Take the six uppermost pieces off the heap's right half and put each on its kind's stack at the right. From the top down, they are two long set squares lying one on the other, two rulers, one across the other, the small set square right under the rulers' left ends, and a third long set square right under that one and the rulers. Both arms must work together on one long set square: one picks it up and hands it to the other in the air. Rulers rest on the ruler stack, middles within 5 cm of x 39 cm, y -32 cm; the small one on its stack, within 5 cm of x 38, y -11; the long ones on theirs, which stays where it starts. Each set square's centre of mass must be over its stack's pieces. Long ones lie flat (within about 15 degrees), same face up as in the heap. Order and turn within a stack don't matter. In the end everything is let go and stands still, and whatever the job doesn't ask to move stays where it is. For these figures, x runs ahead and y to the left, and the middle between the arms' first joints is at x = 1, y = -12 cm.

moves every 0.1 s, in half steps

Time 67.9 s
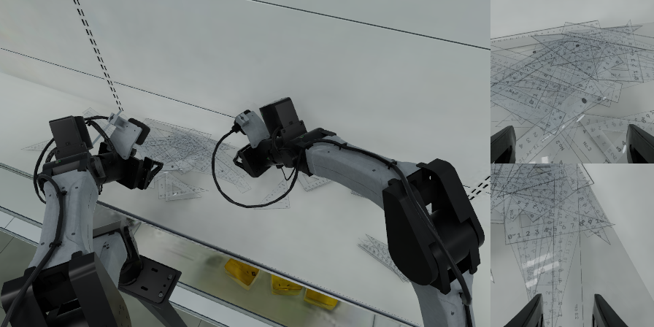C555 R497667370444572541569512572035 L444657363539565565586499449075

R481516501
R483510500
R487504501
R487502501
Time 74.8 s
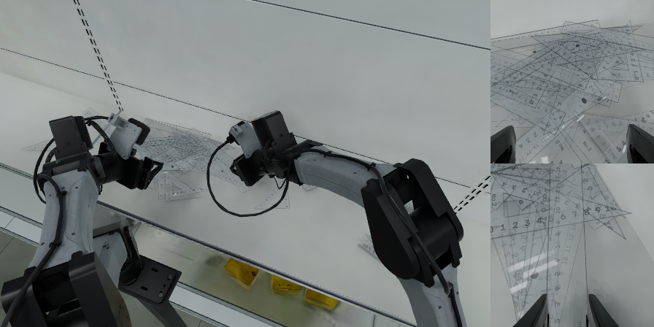C555 R494676371446573541569512571027 L444657363539565565586499449075

R501496502
R501496502
R498496501
R498496501
R501496502
R501496502
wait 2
R498466505505500502500 L501500502500500500495
R496436510509500507500 L500500500500500500495
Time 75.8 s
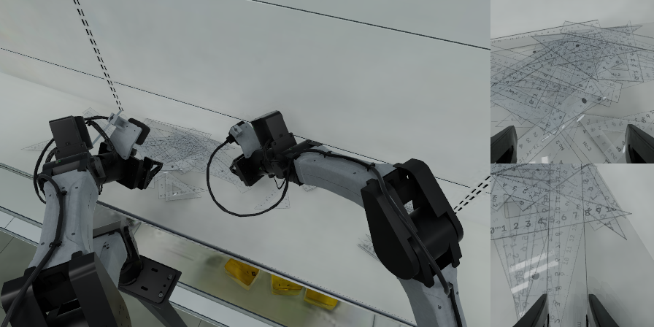C555 R494676371446573541569512571027 L444657363539565565586499449072

R495414515514502509500 L500500500500500500494
R491400499509502507500 L500500500500502500494
R492398484503500503500 L500500500500502500494
R506414476 L501500502500500500494
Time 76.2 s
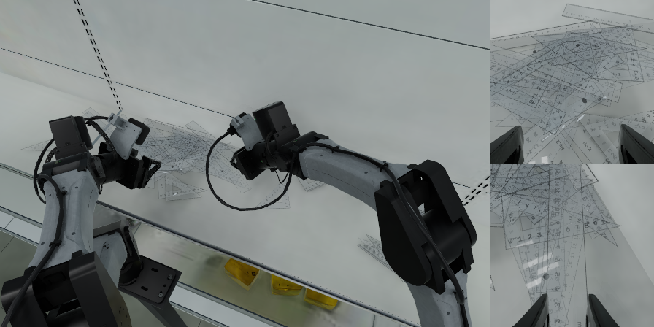C555 R494668370446573542571512570027 L444657363539565565586499450064

R515432473504498500500 L501500502500502500494
R541454462505494496500 L500500500500502500494
R564480451504492488500 L501500502500502500494
R570494449505488485500 L501498502500500500494
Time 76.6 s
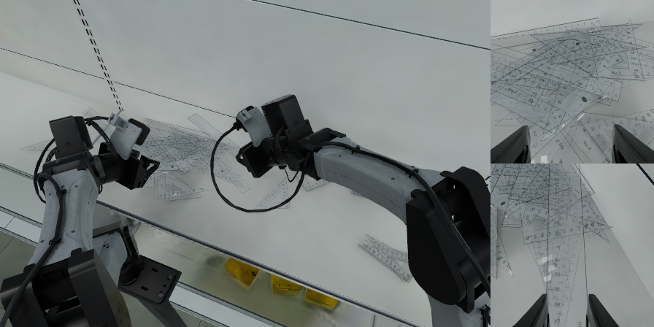C555 R499658365446571545571509570027 L444657363539565565586499449054

R583500461511486485500
R591500468515486483500
R593502469517484483500
R563502475512484487500
